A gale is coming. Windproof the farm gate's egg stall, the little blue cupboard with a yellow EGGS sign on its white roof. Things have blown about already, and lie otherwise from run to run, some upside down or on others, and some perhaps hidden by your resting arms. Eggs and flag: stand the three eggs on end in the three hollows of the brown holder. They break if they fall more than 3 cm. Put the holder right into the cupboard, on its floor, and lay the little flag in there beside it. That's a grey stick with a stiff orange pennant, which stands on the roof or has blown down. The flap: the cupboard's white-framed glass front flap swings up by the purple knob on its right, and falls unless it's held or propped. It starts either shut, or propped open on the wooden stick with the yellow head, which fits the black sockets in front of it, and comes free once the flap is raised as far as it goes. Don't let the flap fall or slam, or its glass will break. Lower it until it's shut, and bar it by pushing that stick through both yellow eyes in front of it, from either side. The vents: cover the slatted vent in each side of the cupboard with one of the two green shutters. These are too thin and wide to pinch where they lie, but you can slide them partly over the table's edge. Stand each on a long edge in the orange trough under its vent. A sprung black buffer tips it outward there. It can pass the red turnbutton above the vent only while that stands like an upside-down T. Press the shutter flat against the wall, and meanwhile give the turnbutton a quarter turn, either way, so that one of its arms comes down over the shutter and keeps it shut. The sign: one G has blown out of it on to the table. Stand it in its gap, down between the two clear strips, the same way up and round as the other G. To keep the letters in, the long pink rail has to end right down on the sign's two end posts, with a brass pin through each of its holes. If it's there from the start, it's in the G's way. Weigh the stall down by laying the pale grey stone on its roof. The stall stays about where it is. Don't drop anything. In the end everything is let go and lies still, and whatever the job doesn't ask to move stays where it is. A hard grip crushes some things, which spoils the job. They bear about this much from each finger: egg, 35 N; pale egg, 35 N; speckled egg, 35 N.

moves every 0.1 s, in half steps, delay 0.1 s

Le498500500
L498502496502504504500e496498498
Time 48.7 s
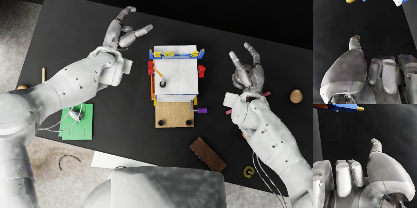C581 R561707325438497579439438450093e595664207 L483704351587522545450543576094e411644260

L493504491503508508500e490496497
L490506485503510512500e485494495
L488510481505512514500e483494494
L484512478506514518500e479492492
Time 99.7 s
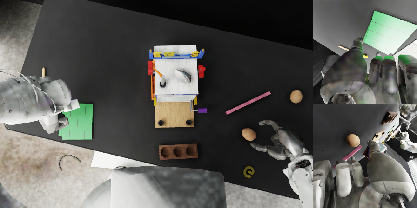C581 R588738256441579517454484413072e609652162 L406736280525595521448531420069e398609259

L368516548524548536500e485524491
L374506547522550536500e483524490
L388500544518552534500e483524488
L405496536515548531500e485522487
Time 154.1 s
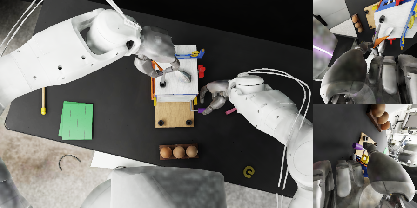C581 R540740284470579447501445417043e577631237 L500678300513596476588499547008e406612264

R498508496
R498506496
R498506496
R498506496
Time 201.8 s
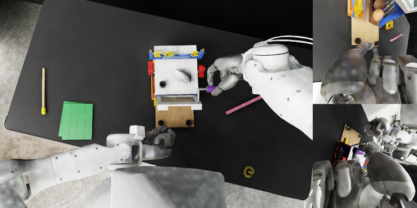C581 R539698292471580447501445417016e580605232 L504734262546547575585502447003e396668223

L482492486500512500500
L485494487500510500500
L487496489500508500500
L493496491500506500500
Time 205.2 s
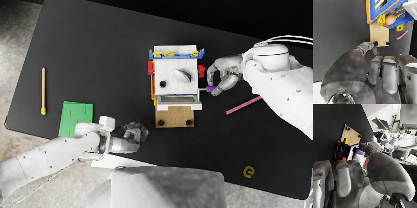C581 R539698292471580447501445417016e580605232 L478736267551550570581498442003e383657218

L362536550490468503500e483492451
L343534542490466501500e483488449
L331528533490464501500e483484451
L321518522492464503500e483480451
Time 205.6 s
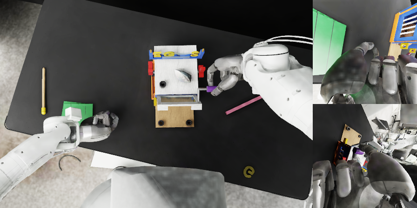C581 R539698292471580447501445417016e580605232 L446743279532556577593496464003e379654208

L318508513492464505500e485476453
L323500502494466505500e486476459
L338490492496470504500e488476463
L356484489496474504500e489476469
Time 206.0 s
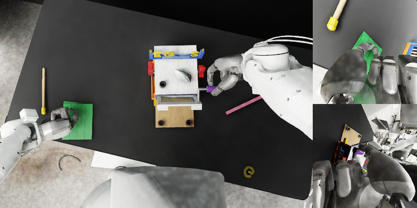C581 R539698292471580447501445417016e580605232 L407744282509559580600498490003e376650198

L382482486498478502500e492480477
L414484489500484502500e494484482
L451490493500492502500e497492490
L482496498e500498498
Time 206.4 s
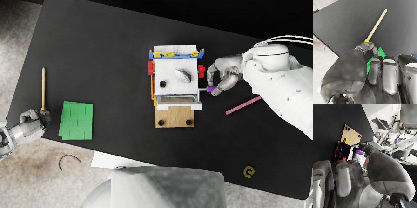C581 R539698292471580447501445417016e580605232 L384740280496560580600500505003e375646194

hold
hold
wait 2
R501500490498500498490
R502502478
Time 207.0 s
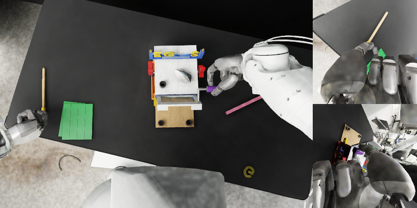C581 R539698291471580447501445417016e580605232 L383740280496560580600500505003e375646193

R501502472
R502502482
R502504484
R502506478
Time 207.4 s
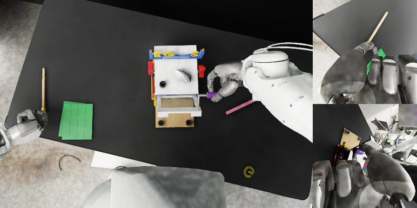C581 R539699286472579446501444417016e582603230 L383740280496560580600500505003e375646193

R502508476
R502506484
R503508486
R502510480
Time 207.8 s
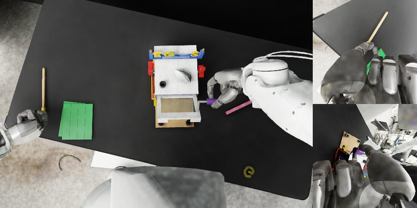C581 R539700282472579446501444417016e584602228 L383740280496560580600500505003e375646193

R502512478
R503508486
R503510486
R502516482
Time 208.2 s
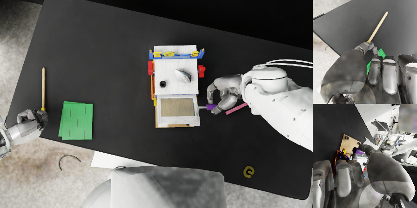C581 R539703278472579446501444417016e586602227 L383740280496560580600500505003e375646193

R502518480
R503512486
R501514488
R502520484
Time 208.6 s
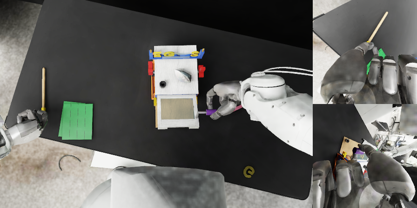C581 R539706274472579446501444417016e587603226 L383740280496560580600500505003e375646193

R502522484
R501514490
R501516492
R503524488
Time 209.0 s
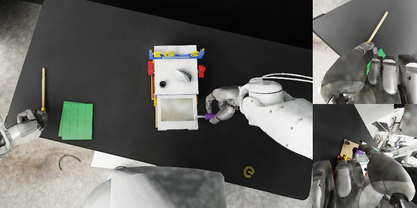C581 R539710271472579446501444417016e588604226 L383740280496560580600500505003e375646193

R503526488
R501518494
R502518496
R503524494
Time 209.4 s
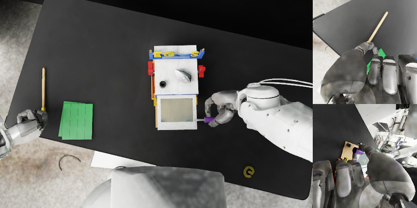C581 R539714269472579446501444417016e588607227 L383740280496560580600500505003e375646193

R501526494
R502518496
R502520498
R502526500
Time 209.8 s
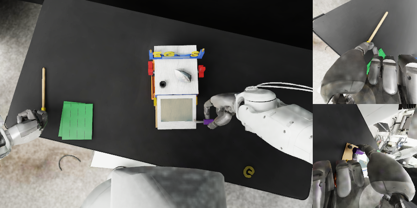C581 R539719268472579446501444417016e588610228 L383740280496560580600500505003e375646193

R502528500
R502520500
R502520502
R502526504
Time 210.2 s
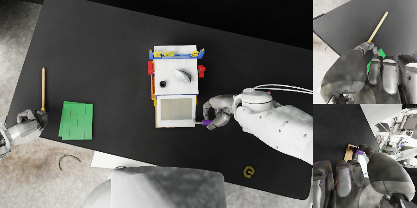C581 R539724267472579446501444417016e587613229 L383740280496560580600500505003e375646193

R503528506
R502518504
R503518506
R503524510
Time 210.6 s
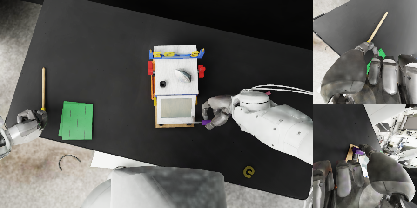C581 R539729268471579446501444417016e586617231 L383740280496560580600500505003e375646193

R503526510
R503518508
R503518510
R503522514
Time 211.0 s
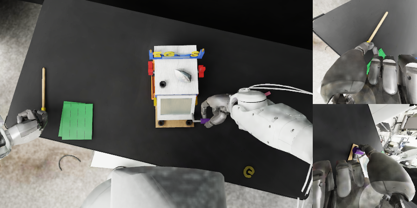C581 R539733270471579446501444417016e585621233 L383740280496560580600500505003e375646193

R501522514
R503518512
R503514512
R501514512
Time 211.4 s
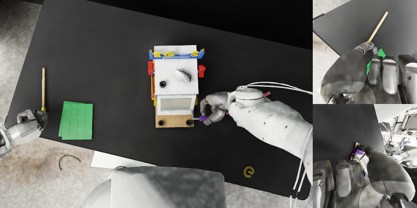C581 R539737273471579446501444417016e583625234 L383740280496560580600500505003e375646193

R501512512
R503510512
R503510510
R503510510
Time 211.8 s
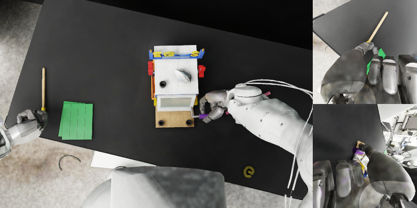C581 R539740275472579446501444417016e581628236 L383740280496560580600500505003e375646193

R503508510
R503506508
R503506506
R503506506
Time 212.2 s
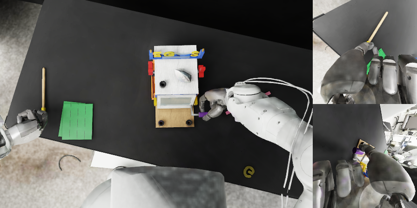C581 R539741276471579446501444417016e580629236 L383740280496560580600500505003e375646193

R503504506
R503504506
R503504506
R503504506
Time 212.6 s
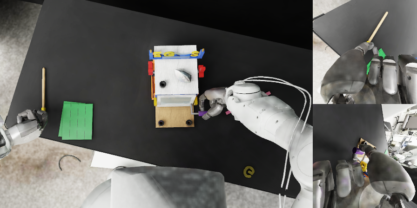C581 R539742278472579446501444417016e579631237 L383740280496560580600500505003e375646193

R503504506
R503504506
R503504506
R503504506
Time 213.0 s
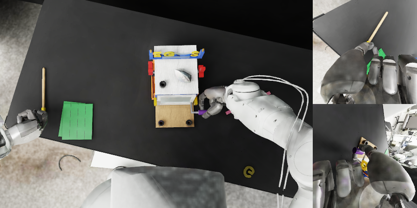C581 R539743279472579446501444417016e578632237 L383740280496560580600500505003e375646193

R503504506
R503504506
R503504506
R502502504
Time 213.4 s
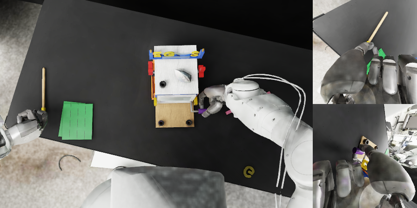C581 R539744280471579446501444417016e577633237 L383740280496560580600500505003e375646193

hold
hold
hold
R502500500500500500529
R502500500500500500529
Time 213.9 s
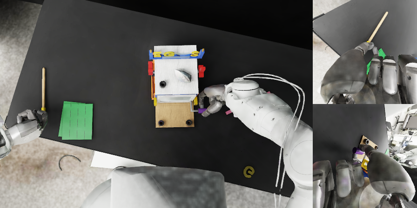C581 R539744280472579446501444417019e577633237 L383740280496560580600500505003e375646193

R502500500500500500517
hold
hold
hold
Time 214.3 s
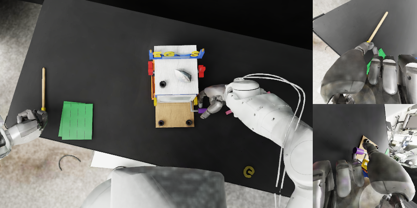C581 R539744280472579446501444417039e577633237 L383740280496560580600500505003e375646193

hold
R508476517
R517452532
R510462523513510507500
R503480508522518514500
R504486504524520514500
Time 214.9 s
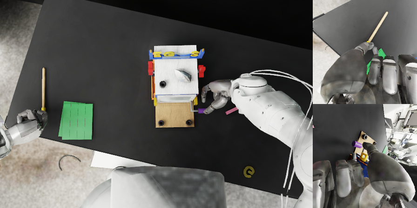C581 R541737284466581452499449414039e581629235 L383740280496560580600500505003e375646193

R502484504524522514500
R502484504524522514500
R504486504524520514500
R504486504524520516500
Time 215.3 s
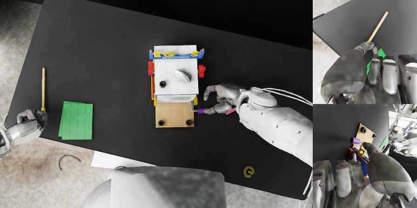C581 R542734285452584474490465407039e590627229 L383740280496560580600500505003e375646193

R504484504524520516500
R502486502524520514500
R502486502524520514500
R502488502524520514500
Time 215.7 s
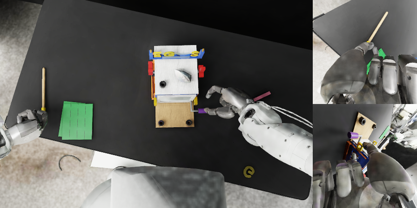C581 R542731286442581494480479404039e596629223 L383740280496560580600500505003e375646193

R502488502524522514500
R502486500524520516500
R504486500524520516500
R502494500511512509500
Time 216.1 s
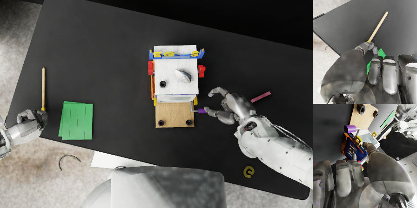C581 R542728286434573518467494406039e601634216 L383740280496560580600500505003e375646193

hold
hold
hold
hold
L500502500500500500526
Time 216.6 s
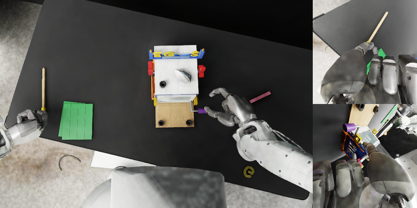C581 R543727286432569525462497407039e602636215 L383740280496560580600500505003e375646193

L500506502500498500526
L502506502500498498512
L500506502
L500504502
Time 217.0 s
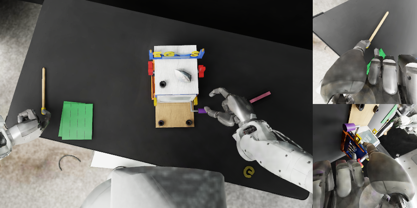C581 R543727286432569525462497407039e602636215 L383741280495560580600500506027e375646194

L500504502e495494513
L500506502e495494513
L501504506
L500504504
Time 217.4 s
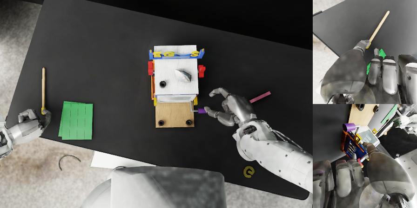C581 R543727286432569525462497407039e602636215 L383742280495560580600499506027e375646195

L500506502
L500506504
L500506504
L500506502
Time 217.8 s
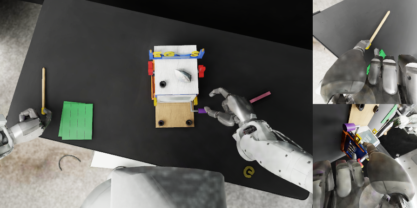C581 R543727286432569525462497407039e602636215 L383743281495560580600500506027e375648196

L500506502
L502506504
L502506504
L500506502e497498510
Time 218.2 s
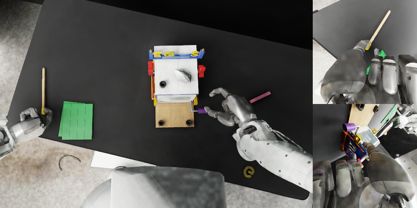C581 R543727286432569525462497407039e602636215 L383744282495560580600500506027e376649197

L500504502e497496510
L499502506
L500506504
L500506502
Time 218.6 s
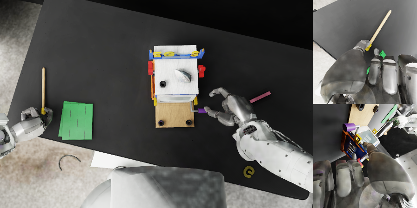C581 R543727286432569525462497407039e602636215 L383745282495560580600500506027e376649198

L500506502
L502506504
L502506504
L500506502
